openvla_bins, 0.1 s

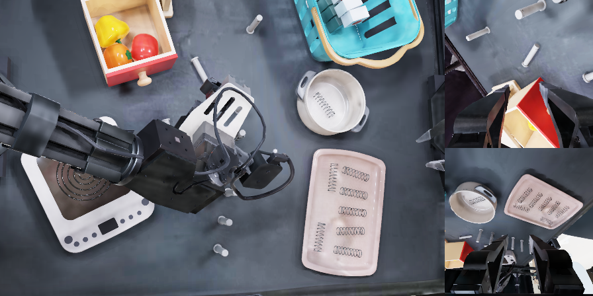R 309 5 627, -63 23 74, 31 95 -3, 32. L -24 -80 630, 3 -56 83, -58 67 47, 34. Camera 715, 22 -10 -97

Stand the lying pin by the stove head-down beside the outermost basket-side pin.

128 128 128 128 128 128 136 125 132 127 126 117 138 144
